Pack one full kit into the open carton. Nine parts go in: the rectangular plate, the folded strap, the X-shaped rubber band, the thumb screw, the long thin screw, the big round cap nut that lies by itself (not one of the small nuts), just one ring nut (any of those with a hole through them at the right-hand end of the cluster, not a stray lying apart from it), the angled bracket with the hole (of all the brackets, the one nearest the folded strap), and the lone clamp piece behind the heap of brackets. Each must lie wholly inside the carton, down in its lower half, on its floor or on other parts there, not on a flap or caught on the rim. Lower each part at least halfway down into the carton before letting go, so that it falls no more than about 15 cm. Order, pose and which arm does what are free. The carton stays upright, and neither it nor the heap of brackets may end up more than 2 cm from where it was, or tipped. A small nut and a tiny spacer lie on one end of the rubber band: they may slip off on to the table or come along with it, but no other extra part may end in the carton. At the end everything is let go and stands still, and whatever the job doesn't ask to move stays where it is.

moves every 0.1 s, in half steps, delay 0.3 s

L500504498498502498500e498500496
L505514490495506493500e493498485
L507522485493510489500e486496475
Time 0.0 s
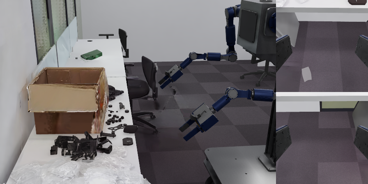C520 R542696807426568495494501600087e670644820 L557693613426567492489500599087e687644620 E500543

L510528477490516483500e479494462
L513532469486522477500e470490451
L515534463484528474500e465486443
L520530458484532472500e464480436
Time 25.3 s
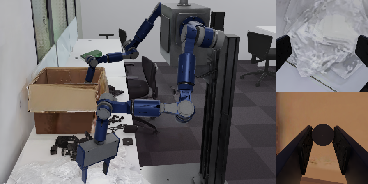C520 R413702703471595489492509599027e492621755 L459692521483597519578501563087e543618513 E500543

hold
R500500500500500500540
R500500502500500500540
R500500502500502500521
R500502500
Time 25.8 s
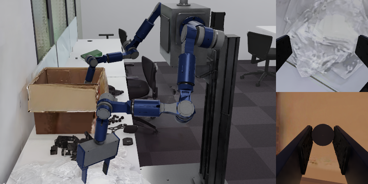C520 R413702703470595489492509599036e492621755 L459692521483597519578501563087e543618513 E500543

hold
hold
hold
hold
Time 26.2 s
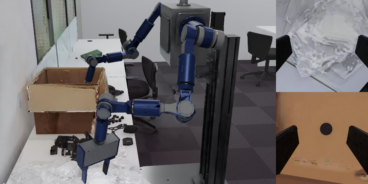C520 R413701702470595489492509599066e492621755 L459692521483597519578501563087e543618513 E500543

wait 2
R496488498e498498502
R489452489496500502500e489490505
R482406480494502501500e481480508
R483366476492504503500e471470509
R491338477492502503500e466462512
R504326482494500503500e462456512
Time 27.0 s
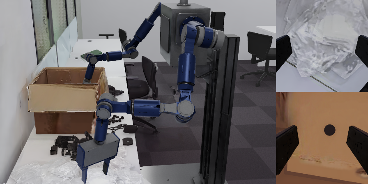C520 R412695700470595487492511599066e491620756 L459692521483597519578501563087e543618513 E500543

R519324490495498506500e462452512
R532336500497496506500e466452512
R539356510502496504500e469454511
R542382517504498504500e475458507
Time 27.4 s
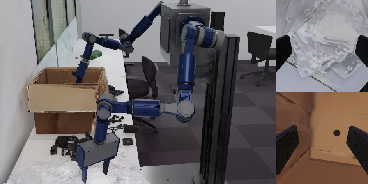C520 R412661695468593482493517598066e484612757 L459692521483597519578501563087e543618513 E500543

R534414516503498506500e483468508
R521452510e489482505
R509482505e496492502
R502496502
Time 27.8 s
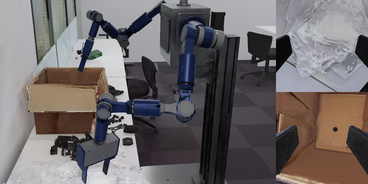C520 R420632697465592482490516598066e478603759 L459692521483597519578501563087e543618513 E500543

hold
hold
hold
R517504492502498498500e500502496
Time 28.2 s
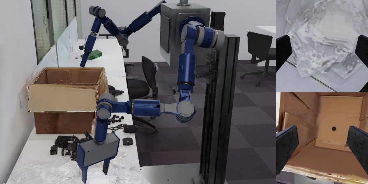C520 R422628698464592482489515598066e477601760 L459692521483597519578501563087e543618513 E500543

R562514469502492496500e503508492
R621528447503482492500e509518491
R667538442505474489500e514524485
R696542458510472487500e514526483
R701542482511470489500e516524484
R685536505511470491500e516524486
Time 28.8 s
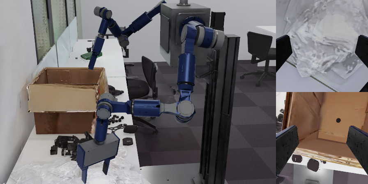C520 R439631692469593482482513597066e478603759 L459692521483597519578501563087e543618513 E500543

R645528518509476491500e513520489
R587516516505486494500e509512493
R531506508e502504498
R506502503
